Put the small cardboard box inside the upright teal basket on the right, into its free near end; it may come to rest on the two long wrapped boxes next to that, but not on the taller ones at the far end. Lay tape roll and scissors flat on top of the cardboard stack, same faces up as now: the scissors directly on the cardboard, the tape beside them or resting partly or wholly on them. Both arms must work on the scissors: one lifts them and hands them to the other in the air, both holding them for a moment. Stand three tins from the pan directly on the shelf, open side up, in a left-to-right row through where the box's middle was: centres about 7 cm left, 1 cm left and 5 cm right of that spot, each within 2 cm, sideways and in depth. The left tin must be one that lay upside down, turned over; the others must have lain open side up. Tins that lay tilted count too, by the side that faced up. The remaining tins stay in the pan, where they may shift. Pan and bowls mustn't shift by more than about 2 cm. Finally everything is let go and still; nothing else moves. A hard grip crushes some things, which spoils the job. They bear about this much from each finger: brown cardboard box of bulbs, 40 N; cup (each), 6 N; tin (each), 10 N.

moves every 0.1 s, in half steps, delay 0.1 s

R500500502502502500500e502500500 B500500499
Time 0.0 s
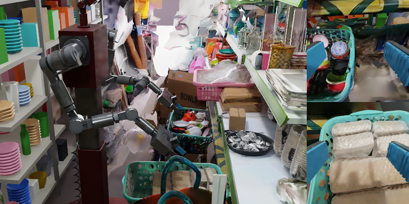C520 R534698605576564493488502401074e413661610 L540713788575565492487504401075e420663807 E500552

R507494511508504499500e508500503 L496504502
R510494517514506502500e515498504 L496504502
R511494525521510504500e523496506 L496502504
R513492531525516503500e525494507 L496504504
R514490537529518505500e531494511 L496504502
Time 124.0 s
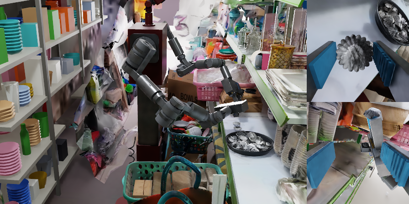C520 R611661686550511586416532545058e521628588 L617677706528567431439457434045e555641804 E500552

L467566512556510494500e514470442
L477558527565508489500e517462432
L494530537561504485500e513460436
L503508528541502485500e507470455
L503498510515500492500e502488482
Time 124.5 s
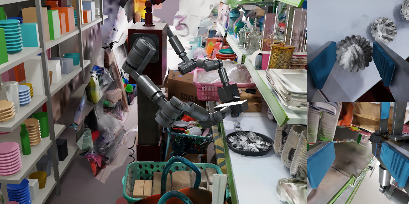C520 R611661686550511586416532545058e521628588 L613689712532589468434496425045e558634792 E500552

hold
hold
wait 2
L500508500
L500516500
L500520500
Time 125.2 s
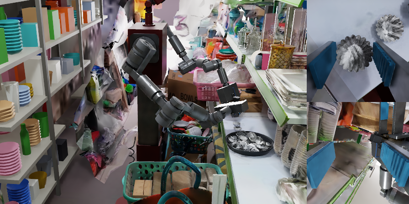C520 R611661686550511586416532545058e521628588 L613690713534590471434501425045e558633790 E500552

L500520500
L500516500
L500512500e489508489
L500510500e489508489
L500510498
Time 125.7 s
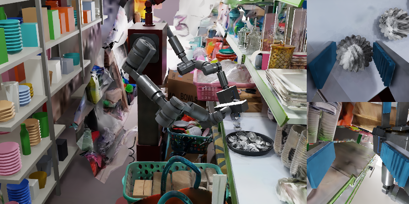C520 R611661686550511586416532545058e521628588 L613694713534589471434501425045e556635790 E500552

L500506500500500500514
L500502500500500500510
hold
hold
hold
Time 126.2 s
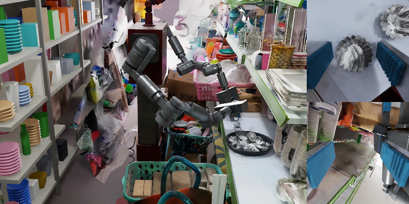C520 R611661686550511586416532545058e521628588 L613695713534590471434501425056e556636789 E500552

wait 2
L500492500
L500484500
L500482500
L498482500
L498482500
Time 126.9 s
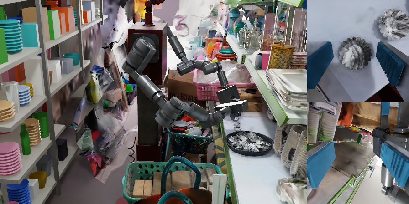C520 R611661686550511586416532545058e521628588 L613692713534590471434501425056e556635789 E500552

L498484500
L496484500
L496482500
L498490502
hold
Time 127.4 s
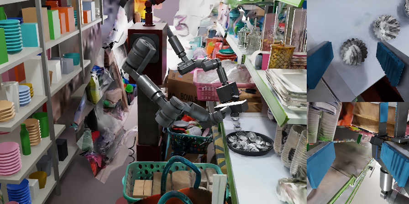C520 R611661686550511586416532545058e521628588 L612688713534590471434501425056e557634789 E500552

hold
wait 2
L496494502e502498500
L489480509500496502500e503500506
L478462523500492502500e503502512
L468448534500490500500e504506520
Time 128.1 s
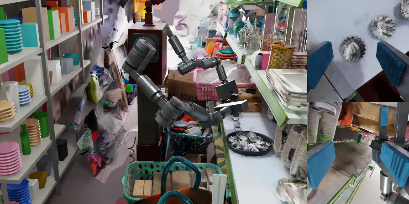C520 R611661686550511586416532545058e521628588 L610684714534590472436500423056e557634790 E500552

L459442545502488500500e505506524
L456440553502488500500e505506524
L456444559500488500500e503506524
L460454557500488500500e503506524
L467466548502490500500e502504518
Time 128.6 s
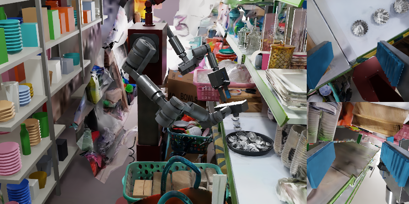C520 R611661686550511586416532545058e521628588 L600669727537590476445500417056e558636796 E500552

L481480530e501502510
L493492511e501502506
hold
hold
hold
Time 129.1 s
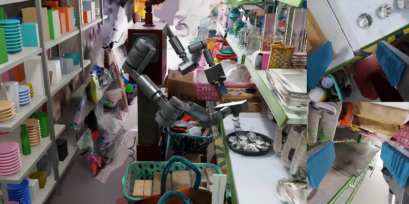C520 R611661686550511586416532545058e519629588 L596665732538590478448501415056e559636798 E500552

hold
R481504494502500502500e485506492
R437508481504500504500e442516470
R394506466e400518449
R374494455e377506441
R385484456498500498500e384492448
R424486470496500496500e422488468
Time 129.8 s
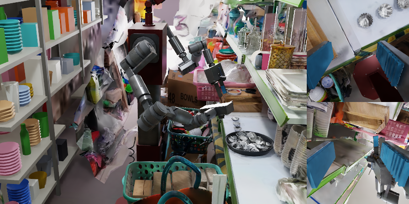C520 R589660679549510586416530545058e502631579 L596665732538590478448501415056e558636798 E500552

R470496487e468494487
R496500496
hold
hold
hold
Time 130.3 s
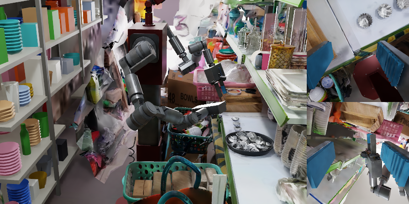C520 R582659676550511586416532545058e493629576 L596665732538590478448501415056e559636798 E500552

hold
hold
hold
hold
hold
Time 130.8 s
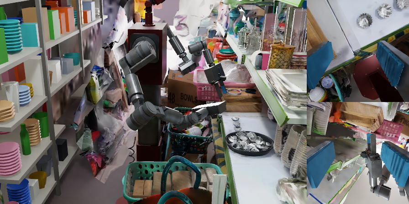C520 R582659676550511586416532545058e493629576 L596665732538590478448501415056e559636798 E500552

hold
hold
hold
hold
hold
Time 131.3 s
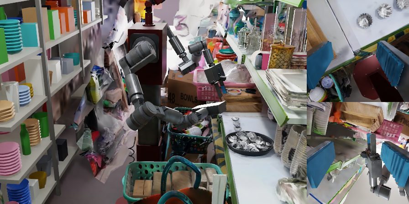C520 R582659676550511586416532545058e493629576 L596665732538590478448501415056e559636798 E500552

done
